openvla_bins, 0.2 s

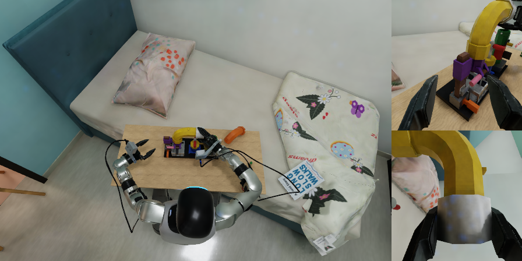R 15 7 1035, -72 -64 27, 8 -47 -88, 54. L -228 74 1056, 77 -54 32, 63 69 -36, 60. Camera 1226, 2 -48 -87

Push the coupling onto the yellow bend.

121 127 128 128 128 128 43 128 128 128 128 128 128 194
